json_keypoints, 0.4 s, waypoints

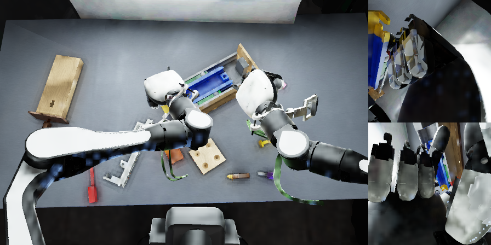R 442 -197 128, 12 -17 -98, -86 -52 -2, 25, tips 39 97 68, 40 48 75, 25 72 4, 39 72 -9, 55 69 -26. L 462 52 52, 27 -42 -87, 85 52 1, 57, tips 27 -111 72, 31 -31 74, 17 -69 6, 32 -69 -7, 46 -70 -20. Camera 155 8 867, 29 2 -96, 0 -100 -2
{"right": {"points": [427.4, -176.6, 245.2, 460.7, -185.3, 128.1, 422.6, -208.4, 127.4], "thumb": [38.7, 96.7, 68.4], "index": [40.3, 48.1, 74.9], "middle": [25.0, 72.3, 4.1], "ring": [39.5, 72.3, -8.6], "little": [54.5, 68.8, -25.6]}, "left": {"points": [430.1, 102.3, 155.8, 494.9, 71.7, 52.2, 429.3, 31.5, 51.6], "thumb": [26.8, -110.8, 72.1], "index": [30.8, -30.6, 74.0], "middle": [17.5, -68.8, 5.9], "ring": [31.6, -69.0, -7.4], "little": [45.9, -69.7, -20.4]}}

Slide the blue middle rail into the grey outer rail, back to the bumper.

{"right": {"points": [427.4, -176.7, 245.1, 463.7, -183.6, 128.1, 419.7, -210.2, 127.3], "thumb": [38.7, 96.4, 68.3], "index": [40.3, 48.9, 74.6]}, "left": {"points": [430.2, 102.3, 155.8, 503.1, 76.6, 52.3, 421.3, 26.4, 51.6]}}
